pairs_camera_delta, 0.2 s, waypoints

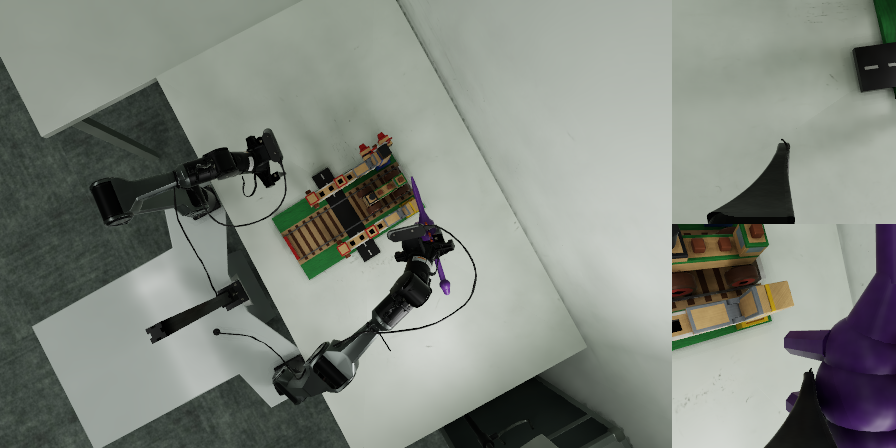R 233 29 1075, 33 -49 80, 84 -24 -49, 52. L -170 -178 1203, 45 -16 88, 39 92 -4, 77. Camera 1331, 0 -4 -100

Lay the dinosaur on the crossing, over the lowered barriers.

R: position x=-24 y=-14 z=-7 rotation rx=+1.2 ry=+0.9 rz=-0.8 grip=-41 | L: rotation rx=+0.0 ry=-0.1 rz=+0.0 grip=+1
